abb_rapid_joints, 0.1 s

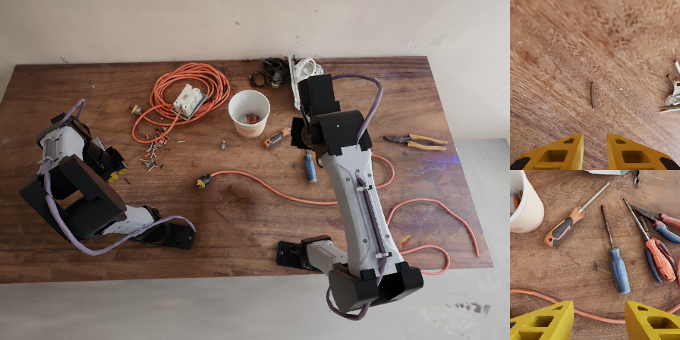R joints 20 74 82 -73 9 18, 276 -156 253, 45 -1 -89, 1 -100 1, 33. L joints 47 84 53 -61 0 -4, 154 398 71, -2 -1 -100, 78 -62 0, 14. Camera -46 -70 826, 35 5 -94, 16 -99 0
T_ROB_R: MoveAbsJ [20.1,74.2,82.3,-72.9,9.4,17.7], vmax, fine, tool0;
T_ROB_R: g_MoveTo 33.0;
T_ROB_L: MoveAbsJ [47.3,83.8,53.5,-61.0,0.1,-4.1], vmax, fine, tool0;
T_ROB_L: g_MoveTo 14.4;

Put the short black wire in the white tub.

T_ROB_R: g_MoveTo 34.2;
T_ROB_L: MoveAbsJ [48.9,83.9,52.7,-59.8,0.4,-2.8], vmax, fine, tool0;
T_ROB_L: g_MoveTo 14.0;
